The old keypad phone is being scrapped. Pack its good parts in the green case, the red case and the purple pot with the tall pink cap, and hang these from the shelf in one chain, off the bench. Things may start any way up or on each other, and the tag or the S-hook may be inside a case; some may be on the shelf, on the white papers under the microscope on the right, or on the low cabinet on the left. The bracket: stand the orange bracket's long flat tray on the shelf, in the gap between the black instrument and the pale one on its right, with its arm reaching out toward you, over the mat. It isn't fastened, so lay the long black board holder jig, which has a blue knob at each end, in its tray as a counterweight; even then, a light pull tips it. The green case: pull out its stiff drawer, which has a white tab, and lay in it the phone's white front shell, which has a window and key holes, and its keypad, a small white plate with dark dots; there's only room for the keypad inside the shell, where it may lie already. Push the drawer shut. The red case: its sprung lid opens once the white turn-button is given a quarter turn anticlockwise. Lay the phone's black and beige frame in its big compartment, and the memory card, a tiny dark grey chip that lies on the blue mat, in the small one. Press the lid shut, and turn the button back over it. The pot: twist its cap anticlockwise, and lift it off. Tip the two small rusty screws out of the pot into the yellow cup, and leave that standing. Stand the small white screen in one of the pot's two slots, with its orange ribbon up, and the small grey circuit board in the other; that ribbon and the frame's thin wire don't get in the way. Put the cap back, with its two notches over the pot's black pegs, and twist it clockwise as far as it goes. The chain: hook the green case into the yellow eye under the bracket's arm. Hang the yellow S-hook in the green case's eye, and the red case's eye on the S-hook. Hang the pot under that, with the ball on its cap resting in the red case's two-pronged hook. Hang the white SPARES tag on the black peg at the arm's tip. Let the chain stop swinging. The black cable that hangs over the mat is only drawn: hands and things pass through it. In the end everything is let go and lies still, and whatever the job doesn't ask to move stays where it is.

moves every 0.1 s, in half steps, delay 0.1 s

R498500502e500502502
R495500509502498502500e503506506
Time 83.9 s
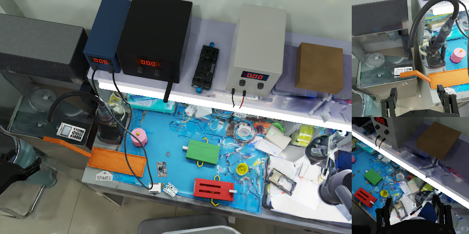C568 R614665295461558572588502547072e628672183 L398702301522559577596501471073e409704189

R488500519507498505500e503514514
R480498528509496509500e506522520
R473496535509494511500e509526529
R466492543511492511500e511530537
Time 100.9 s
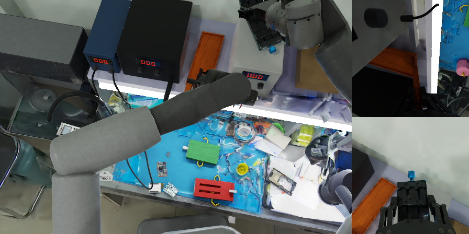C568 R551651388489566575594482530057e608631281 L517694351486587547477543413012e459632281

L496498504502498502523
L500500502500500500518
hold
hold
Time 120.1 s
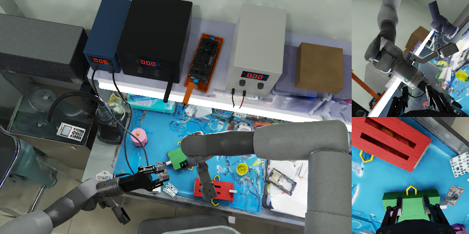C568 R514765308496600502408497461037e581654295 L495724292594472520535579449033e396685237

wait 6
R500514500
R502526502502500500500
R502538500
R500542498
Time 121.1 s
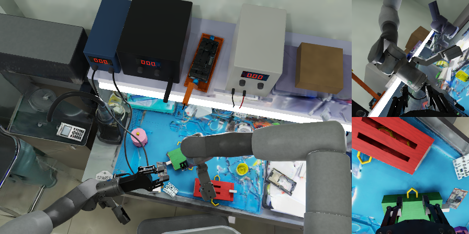C568 R514769308496600503408497461037e581656295 L495724292594472520535579449033e396685237

R500532498
R502520498
R502510500500500500463
R502504500500498500463
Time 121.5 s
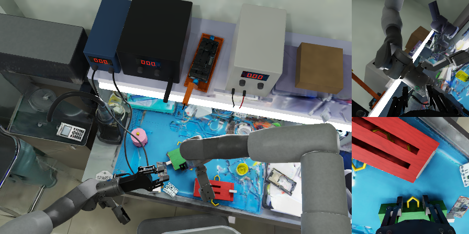C568 R514774308496600502408497461030e579659295 L495724292594472520535579449033e396685237

R500502500500498500476
R500500500500500500478
R502500500500500500478
R502502500500500500478
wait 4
R502484500
R502468500
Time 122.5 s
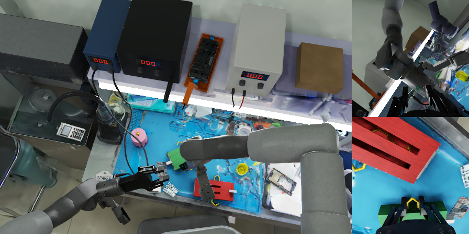C568 R514774308496600502408497461022e580659295 L495724292594472520535579449033e396685237

R498452504505492514490
R494448505508484525490
R496450502511480533490
R494454501514476539490
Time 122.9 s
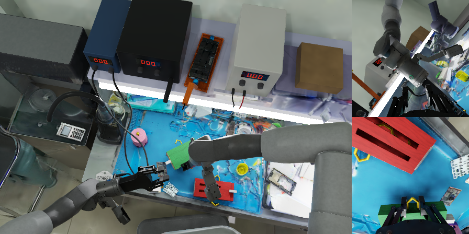C568 R513766308483598506413488453022e588654293 L495724292594472520535579449033e396685237

R498456498512478539490
R500458498512478539490
R498458500512476539490
R500460500509478537490
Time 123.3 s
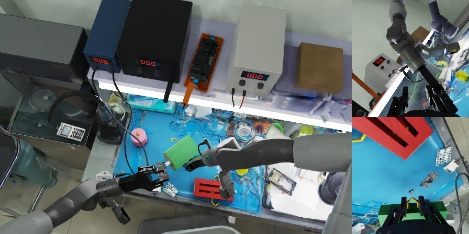C568 R511757308454588509430470435022e605652287 L495724292594472520535579449033e396685237

R500460502511478537490
R500460502512478539490
R500462500512478539490
R502464502511478537490
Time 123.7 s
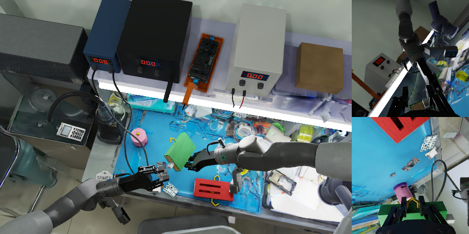C568 R509748307429570505455459421022e615653280 L495724292594472520535579449033e396685237

R500464502512478539490
R500464504512478539490
R502470504511480533490
R501472506511484529490
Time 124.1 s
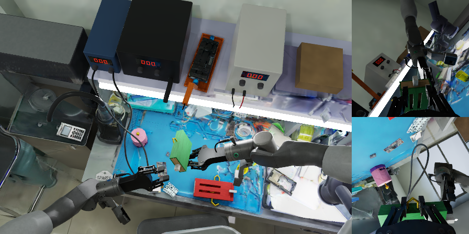C568 R508739307412547495482457411022e619656277 L495724292594472520535579449033e396685237

R500486504505492516490
hold
hold
hold
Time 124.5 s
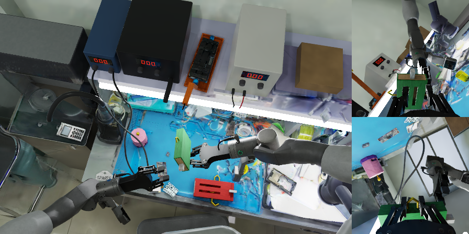C568 R508737307408538492491459409022e619659277 L495724292594472520535579449033e397685237

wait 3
L512494505508500497500
L527488512516502497500
L540484516518502496500
L542480518520500494500
L536482515514500497500
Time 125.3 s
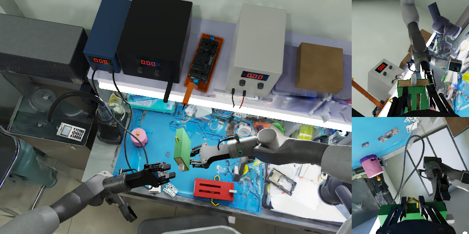C568 R508737307408538492491459409022e619659277 L501721294593468517536583457033e399688240

L529488511506500499500
L525490506
L526486504
L516490503502500498466
